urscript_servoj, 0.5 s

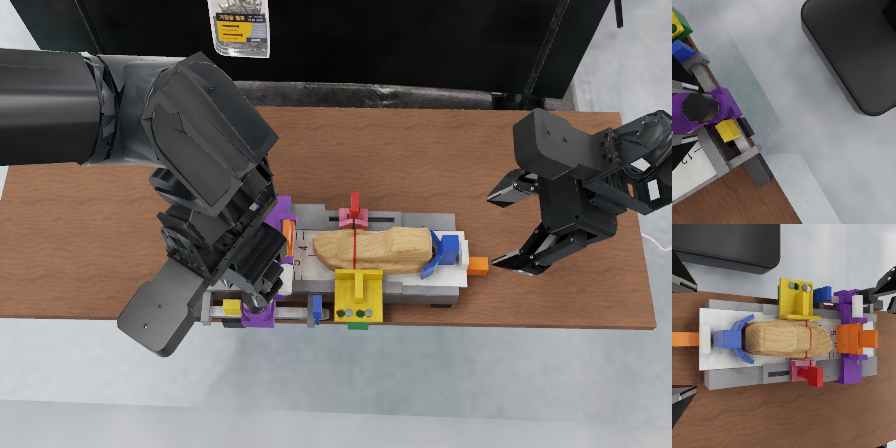R joints -61 -52 79 -87 -27 16 59, 482 -188 215, -2 58 -82, 100 4 0, 70. L joints -103 18 -131 -87 -29 -45 -35, 411 80 210, 1 0 -100, 50 86 0, 32. Camera 144 -27 936, 42 2 -91, 5 -100 0
servoj([-1.0614, -0.9156, 1.3788, -1.5120, -0.4797, 0.2794, 1.0289]) # right
rq_move(89) # right
servoj([-1.8001, 0.3135, -2.2851, -1.5260, -0.5130, -0.7816, -0.6164]) # left
rq_move(179) # left

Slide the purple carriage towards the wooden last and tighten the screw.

rq_move(87) # right
servoj([-1.7896, 0.3122, -2.2869, -1.5320, -0.5197, -0.7736, -0.6126]) # left
rq_move(178) # left
